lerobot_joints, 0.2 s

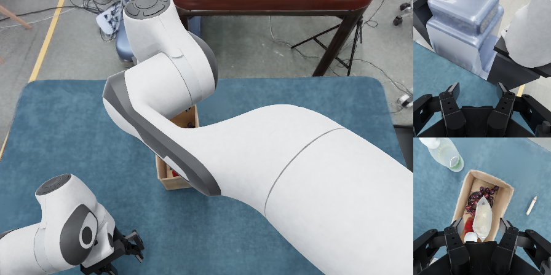R joints 9 23 25 -94 -11 115 -37, 572 86 266, 0 0 -100, 48 -88 0, 62. L joints -24 -10 26 -168 -16 129 117, 199 198 81, -47 -29 -83, -53 85 0, 64. Camera 250 -13 864, 39 1 -92, 4 -100 0
{"right_j1.pos": 9.1, "right_j2.pos": 23.4, "right_j3.pos": 25.1, "right_j4.pos": -93.6, "right_j5.pos": -10.9, "right_j6.pos": 114.6, "right_j7.pos": -36.7, "right_grip.pos": 73, "left_j1.pos": -23.8, "left_j2.pos": -9.6, "left_j3.pos": 25.9, "left_j4.pos": -168.2, "left_j5.pos": -16.0, "left_j6.pos": 128.8, "left_j7.pos": 117.2, "left_grip.pos": 75}

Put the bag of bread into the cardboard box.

{"done": true}
